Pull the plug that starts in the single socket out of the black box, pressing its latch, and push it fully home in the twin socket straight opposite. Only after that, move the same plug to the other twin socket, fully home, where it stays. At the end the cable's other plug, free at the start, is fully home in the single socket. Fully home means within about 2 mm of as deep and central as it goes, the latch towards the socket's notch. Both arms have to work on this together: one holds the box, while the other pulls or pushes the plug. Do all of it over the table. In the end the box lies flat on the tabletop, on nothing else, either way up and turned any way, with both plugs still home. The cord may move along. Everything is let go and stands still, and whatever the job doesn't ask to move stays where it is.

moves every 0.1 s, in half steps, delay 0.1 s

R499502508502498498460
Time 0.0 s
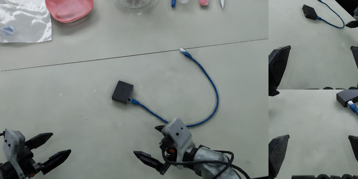C565 R508678298424547545562528574086e554658234 L457676296574528561566452442085e422666224

R499506516502496496460
R497510534507492492463
R498516548509490491482
R499524566511486485493
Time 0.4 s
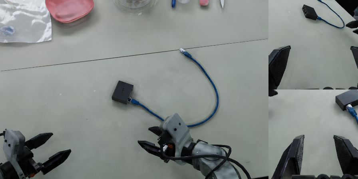C565 R507679302424547544560525576039e554658239 L457676296574528561566452442085e422666224

R498530574513484483500
R498536580513484481500
R498538580513484481500
R499534570511484483500
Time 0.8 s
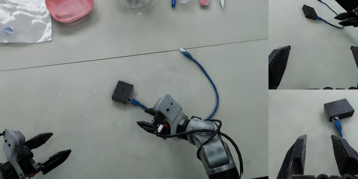C565 R505682315424549542554513583035e550656251 L457676296574528561566452442085e422666224

R501532560511486483500
R503524542509490487500
R504516530507492490500
R503506516504496494500
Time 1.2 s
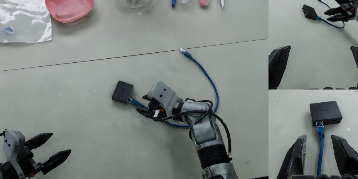C565 R505687325425553539548503588035e544654261 L457676296574528561566452442085e422666224

R499500508
R498496504
R496494504
R498494504
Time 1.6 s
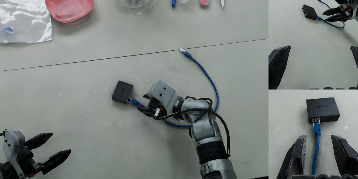C565 R506688326426555539547501588035e542653263 L457676296574528561566452442085e422666224

R498492504
R498492504
R496492504
R498492504
R498492504
R498492504
R498492504
R498492504
R498492504
R498492504
R498492504
R498492504
R498494504
R498496502
R500498502
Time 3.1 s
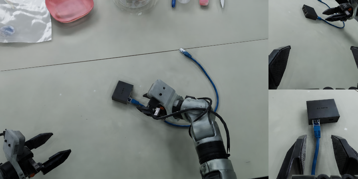C565 R505688326426555539547501588035e542653263 L457676296574528561566452442085e422666224

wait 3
R494502504
R490506505
R479514508500498500500
R471520512
R473520512
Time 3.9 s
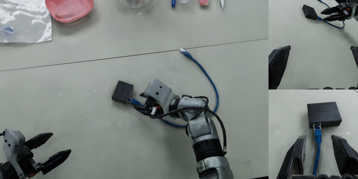C565 R502688327425554538546501589035e540653264 L457676296574528561566452442085e422666224

R479520508
R488514505
R488510503
R494504502
